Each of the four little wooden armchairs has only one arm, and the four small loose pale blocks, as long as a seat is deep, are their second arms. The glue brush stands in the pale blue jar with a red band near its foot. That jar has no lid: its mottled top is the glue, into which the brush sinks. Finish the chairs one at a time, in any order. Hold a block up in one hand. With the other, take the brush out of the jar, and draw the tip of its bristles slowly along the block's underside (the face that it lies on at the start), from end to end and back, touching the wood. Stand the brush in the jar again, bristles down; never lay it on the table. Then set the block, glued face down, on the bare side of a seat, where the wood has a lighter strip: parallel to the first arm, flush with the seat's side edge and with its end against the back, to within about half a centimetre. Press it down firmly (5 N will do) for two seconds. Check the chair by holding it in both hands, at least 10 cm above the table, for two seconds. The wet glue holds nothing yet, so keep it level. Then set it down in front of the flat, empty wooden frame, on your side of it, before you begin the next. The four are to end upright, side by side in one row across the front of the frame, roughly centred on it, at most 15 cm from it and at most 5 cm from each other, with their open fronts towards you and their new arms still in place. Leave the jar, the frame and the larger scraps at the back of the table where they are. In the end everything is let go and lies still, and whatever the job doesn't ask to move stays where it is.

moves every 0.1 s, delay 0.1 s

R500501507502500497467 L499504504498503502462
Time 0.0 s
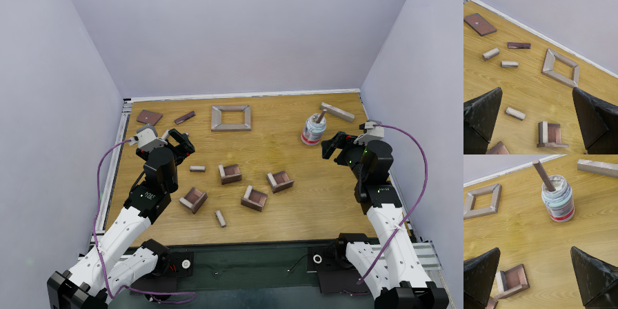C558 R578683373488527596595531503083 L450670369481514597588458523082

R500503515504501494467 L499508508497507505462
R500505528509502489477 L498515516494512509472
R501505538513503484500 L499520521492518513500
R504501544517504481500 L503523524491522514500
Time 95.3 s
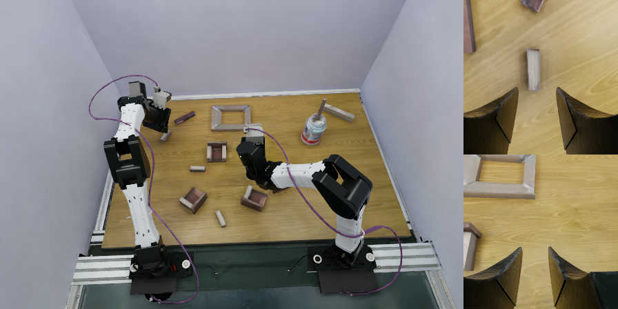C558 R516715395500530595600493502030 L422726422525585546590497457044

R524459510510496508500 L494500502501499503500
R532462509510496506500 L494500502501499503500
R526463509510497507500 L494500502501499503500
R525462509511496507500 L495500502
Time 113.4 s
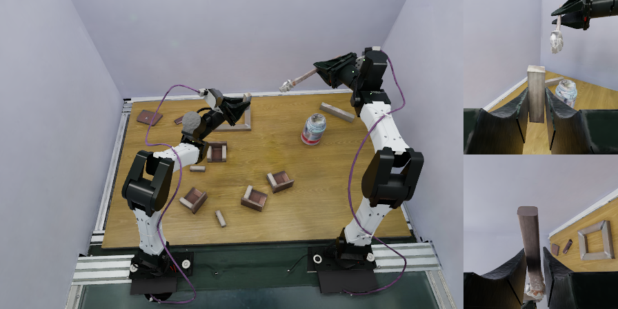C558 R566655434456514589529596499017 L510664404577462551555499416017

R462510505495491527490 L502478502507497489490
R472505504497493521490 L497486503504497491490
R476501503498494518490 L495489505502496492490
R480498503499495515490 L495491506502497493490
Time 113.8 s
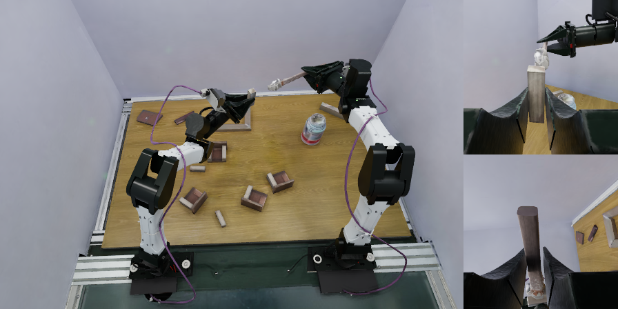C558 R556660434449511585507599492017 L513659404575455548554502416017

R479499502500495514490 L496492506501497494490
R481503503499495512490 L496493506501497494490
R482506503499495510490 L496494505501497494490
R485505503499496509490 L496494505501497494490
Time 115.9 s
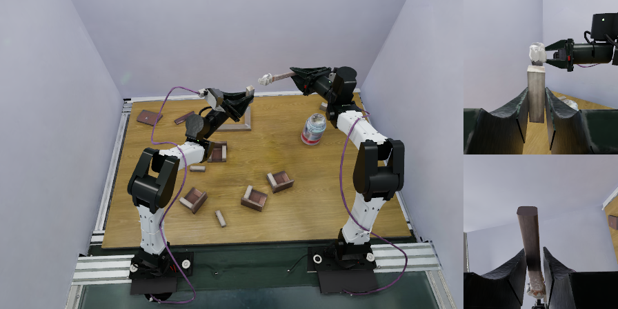C558 R546660434443502582483597486017 L512658405572451549557500418017

R497501501
R497501501
R497501501
R497501501
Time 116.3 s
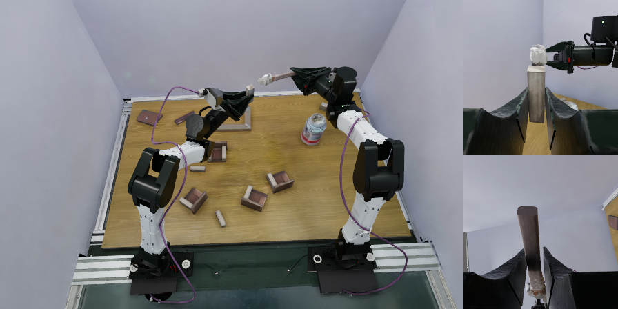C558 R546660434443502582483598486017 L511657405571450549557500418017

R497501500
hold
R499498499
R500498499
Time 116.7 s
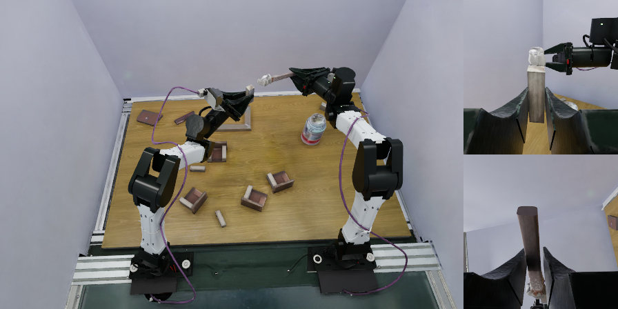C558 R546661435443502582483598486017 L512657405571450549557499418017

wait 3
R499499498501499499490
R498499498501498499490
R497500497502497498490
R496500497502497498490
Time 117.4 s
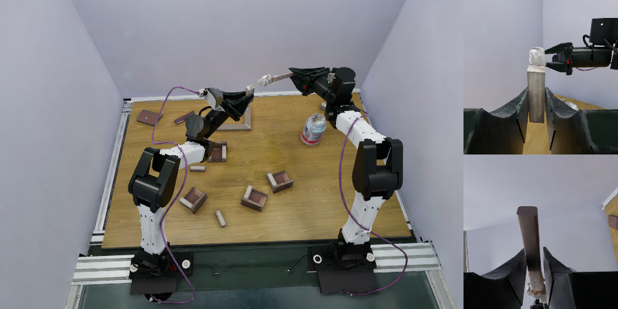C558 R545661434442501581483598486017 L512657405571450549557500418017

R495500497502497498490
R494500497501498498490
R494501498501498498490
R493501498
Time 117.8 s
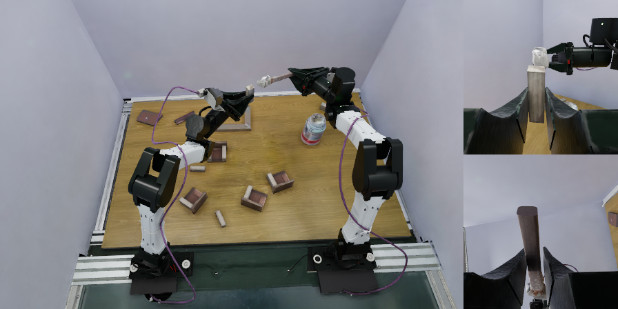C558 R544661434440501580484598487017 L512657405571450549557500418017

R493501498
R494501498
R494501498501499498490
R495501498
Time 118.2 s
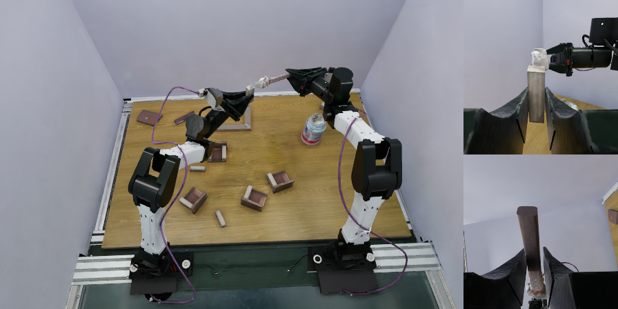C558 R542661433439501579484598487017 L512657405571450549557500418017

R495501498501499498490
R495501498
R494501498501499499490
R494501498
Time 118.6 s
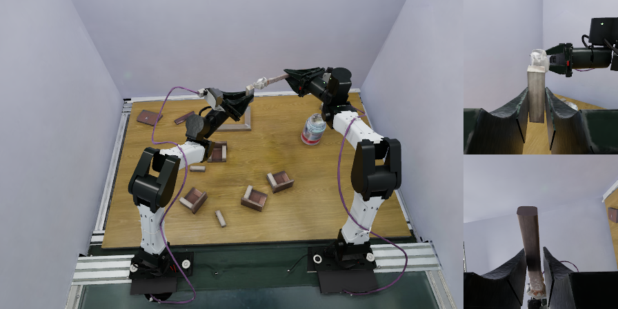C558 R541661433438501578484598487017 L512657405571450549557500418017

R494501498501499499490
R494501498
R493501497500498499490
R491502497
R491502497
R500500500500500500490
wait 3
R499500500501500499490
R499501500502500497490
R499502500503500496490
R500502500504501495490
R500503501505501494490
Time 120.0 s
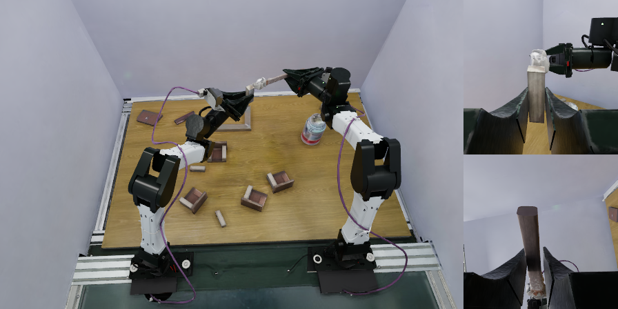C558 R540660432438500578485598487017 L512657405571450549557500418017

R500504501505501492490
R500505501505501492490
R500506501505501492490
R500506501504501492490
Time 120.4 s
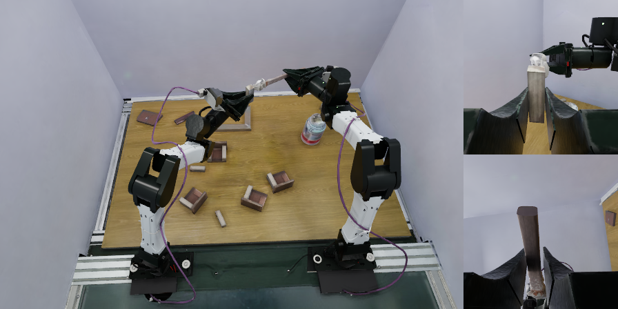C558 R540660432438499579488599491017 L511657405571450549557499418017

R500506500504501492490
R500506500504500492490
R500506500504500492490
R499506500504500493490
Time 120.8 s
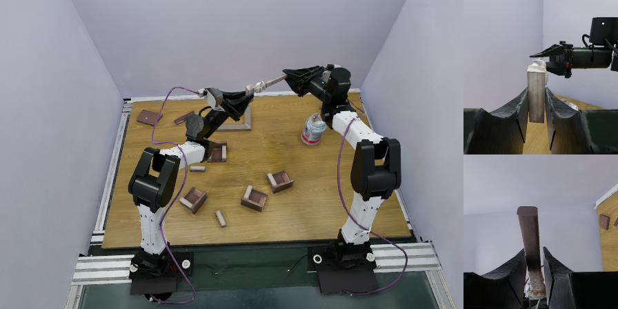C558 R540661433438499579492600495017 L511657405571450549557499418017

R499506500505500492490
R499507500505500491490
R499508499505500490490 L500498499
R498509499505500490490 L500497498
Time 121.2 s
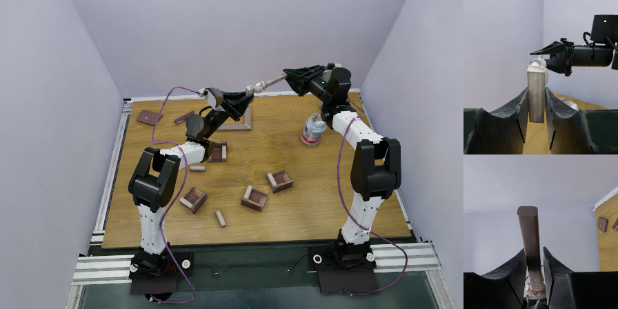C558 R540660433439498579495600498017 L512658405571451550557499418017

R498510499505499489490 L499496498
R497511499505499489490 L499495497
R496512498504499488490 L499494497503500499490
R496512498504499489490 L499493497503500499490
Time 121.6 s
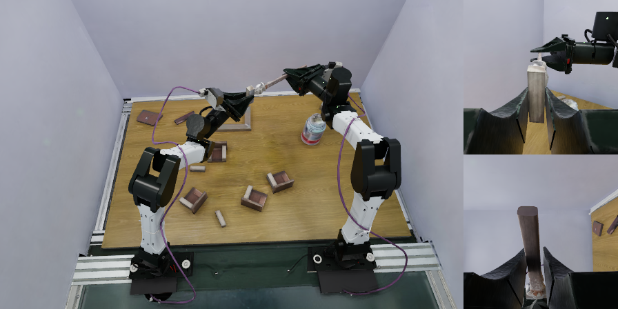C558 R541660433439497579498600502017 L512659406572452551557498418017

R496511498503499490490 L499494497
R495511498502498491490 L499494497
R495510498502498492490 L499495497
R495509498501498494490 L499495497
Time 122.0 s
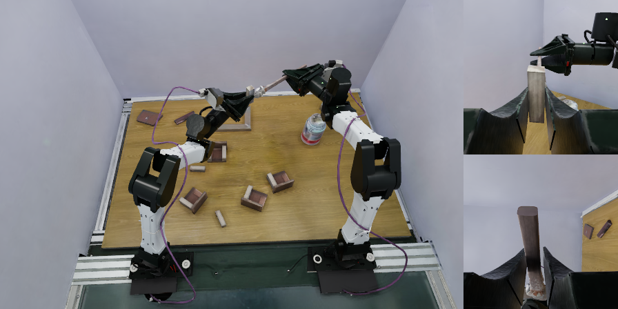C558 R541661433439498579506599508017 L512659406571451550557498418017

R495508498500498495490 L499495497
R496508498499499496490 L499495497
R496508498499499497490 L499495497
R496508498498499497490 L499495498
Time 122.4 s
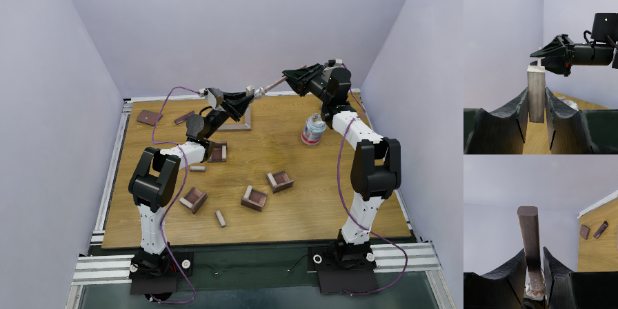C558 R540662433439498579509599510017 L512658406571451550557499418017

R496508498498499497490 L499496498
R497508498498499498490 L499497499
R497507498498499498490 L499498499
R497507498498499498490 L499498499
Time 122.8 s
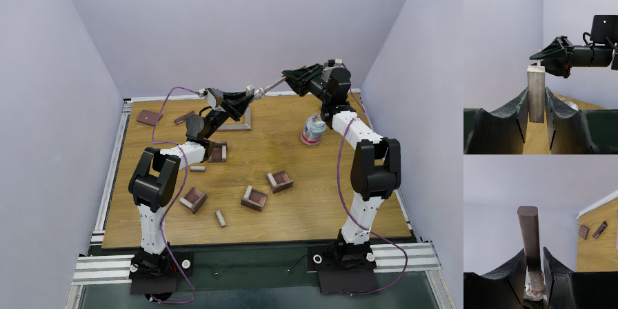C558 R540662433439498579510599510017 L512658405571450550557499418017

R497507498498499498490
R497507498498499498490 L500498499
R497507498498499498490
R497507498498499498490
R497507498498499498490
R497506498498499498490
R497505498
R498503498
R498502498
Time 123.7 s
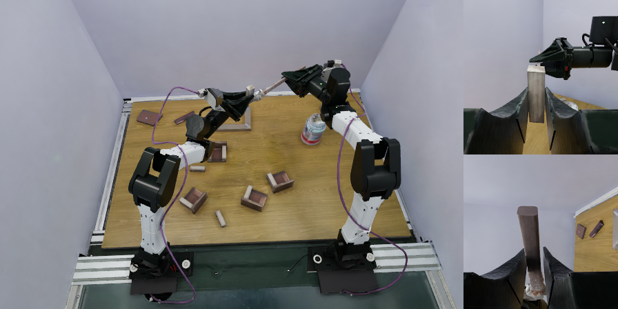C558 R540663433439500579511599509017 L512658405571450549557499418017

R497501498
R498501498
R498501498
R498501498
R498501498
R498500498
R498500498
R498500498
R498500498
R498499499499499501490
R498499499498499503490
R499498499497499504490
R499497499496499505490
R499497499495499507490
R499496499495499508490
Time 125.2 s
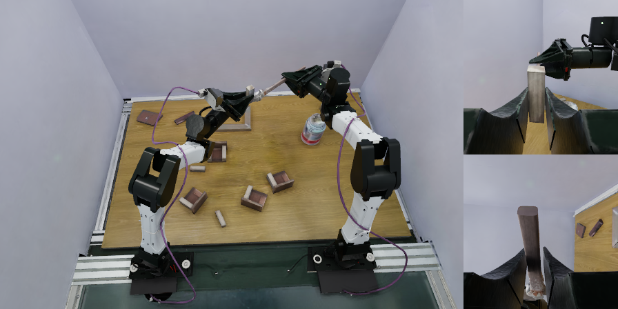C558 R540664433439501579511599507017 L512658405571450549557499418017

R500494499495499508490
R500493500496500509490
R500492500496500509490 L500502501
R501491500496500509490 L500503501
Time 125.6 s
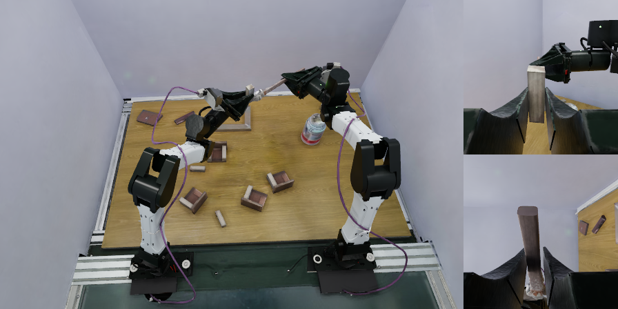C558 R540665432439503579507600502017 L511657405571449549557500418017

R501489501496500509490 L500504502
R501488501496500509490 L501504502
R501488501496500510490 L501505502
R501487501497500510490 L501505502
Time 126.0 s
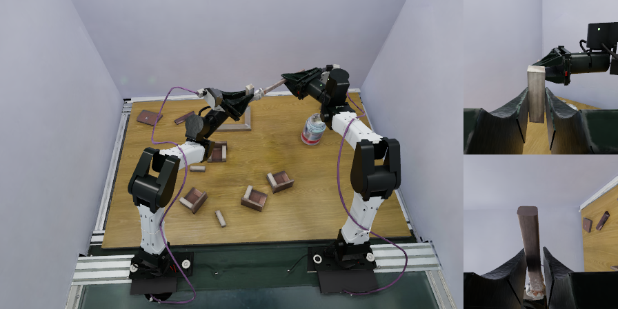C558 R540665432438504579503600498017 L511656405571449548557500418017

R501486501497500510490 L501506502
R501486501497501510490 L501506503
R501486501497501510490 L501506503
R501486501497501510490 L501507503
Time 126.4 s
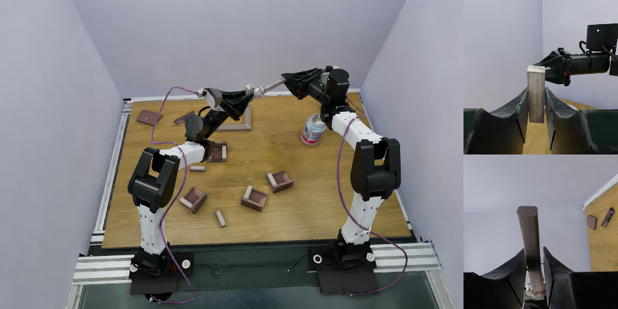C558 R540665432438504579499600494017 L511656404571448548557501418017

R501486501497500510490 L501507503
R501486501497500510490 L501507503
R500486501498500510490 L501507503
R500486501498500510490 L501508503497500501490
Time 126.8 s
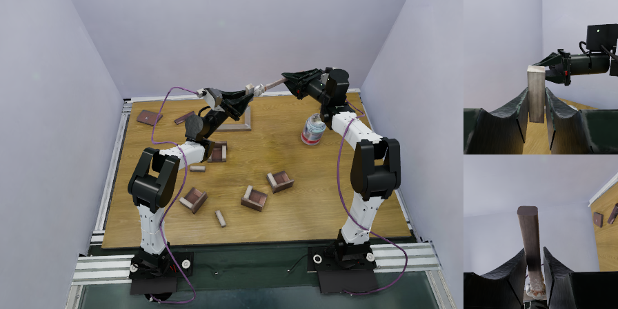C558 R540664432438504578494599490017 L511656404571448548557501418017

R500486501498500510490 L501507503497500501490
R499486501498500510490 L501507503
R499485501498500509490 L501507502
R499486500498500509490 L501506502
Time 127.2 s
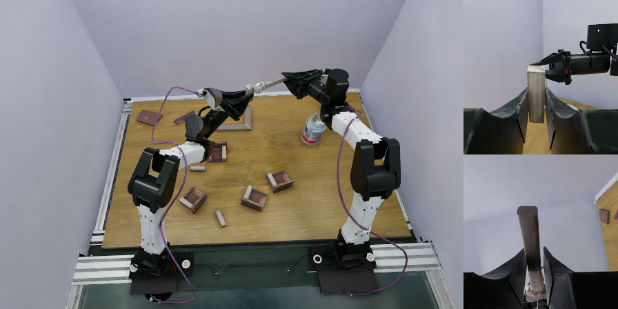C558 R539664432438504578489598486017 L511656405571448548557501418017

R499486500499500508490 L501506502
R499487501500500507490 L501506502
R499487501501500506490 L501506502
R500487501501500505490 L501506502
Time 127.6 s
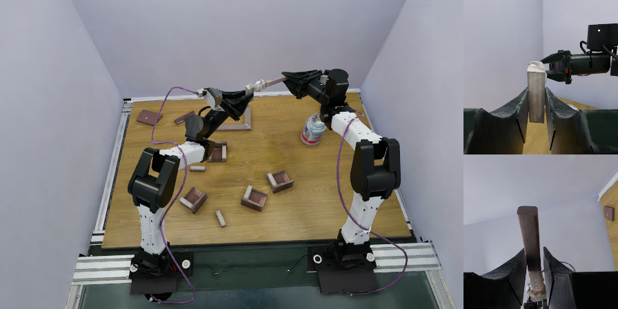C558 R539663432438504578485598483017 L511656405570448549557500418017

R500487501502500504490 L501506502
R500487501502500504490 L501506502
R500487501502500504490 L501506502
R500487501502500504490 L501506502
R500487501502500504490 L501505501
R500487501502500504490 L501505501
R500487500502500504490 L501505501
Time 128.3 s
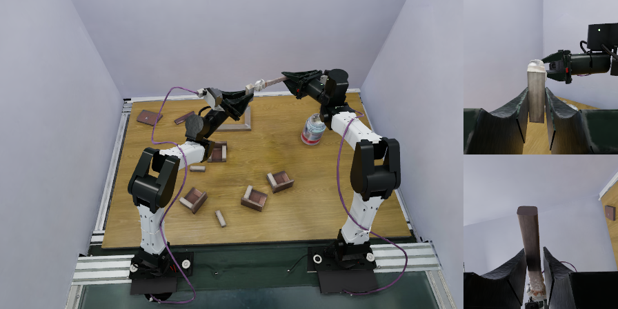C558 R539663432438504578484597483017 L511656405571449549557500418017

R500488500503500503490 L501504501
R499489500503500502490 L501504501
R500490500503500501490 L500503500
R500491500503500501490 L500502500
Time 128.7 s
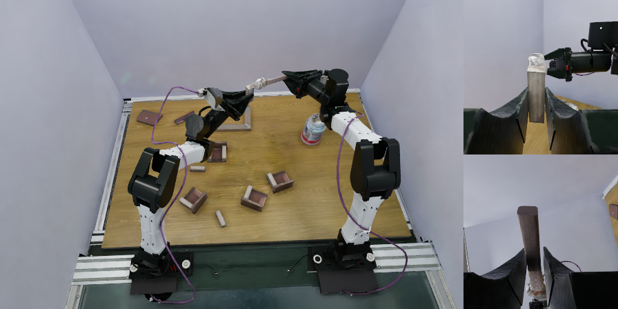C558 R539662432438503578482597482017 L511657405571449549557500418017

R500491500503500500490 L500502500
R500491500503500500490 L500503500
R500491500504500500490 L500502500
R500491500504500500490 L500502500
R500491500503500500490 L500502500
R511491507503500500490 L500502500
R522491514504500500490 L500502500
R536489517506501494490 L501507497497499503490
R548488517507503488490 L502511493495498505490
R550490514507506486490 L502509491495498505490
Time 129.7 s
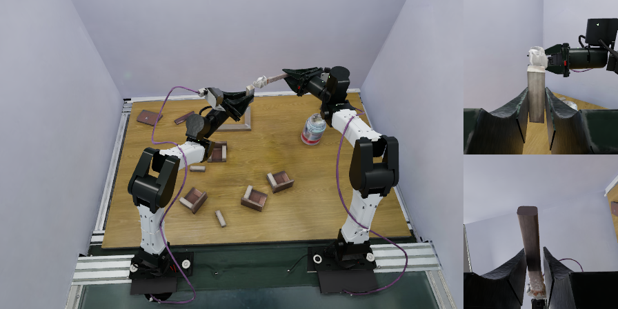C558 R541661434436502576483597483017 L512659405572452551557498418017

R549491509507508481490 L502509483493495508490
R543496505507508477490 L500505478491493511490
R541496502507508473490 L499510474488490514490
R544490499509509471490 L499513474487489515490
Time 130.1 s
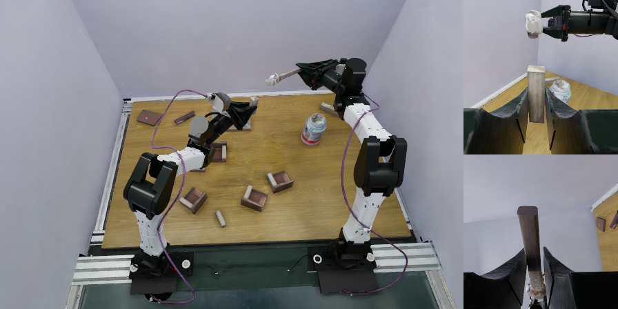C558 R552658437439504579493599490017 L515667401576465555557493418017

R545485497511509469490 L499521478485488517490
R544482494512509469490 L498532481483487518490
R541477490512510468490 L498537483481487520490
R539474488513510468490 L496538482481487520490
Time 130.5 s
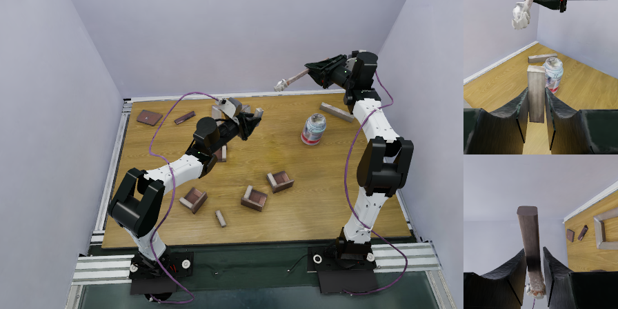C558 R561660438444513582520598498017 L519671390576489564563490423017

R537472488514511468490 L495536481481487520490
R537473488514511468490 L495532481482487519490
R537477489514512468490 L495525482484487519490
R537479489513513467490 L497518483485487518490
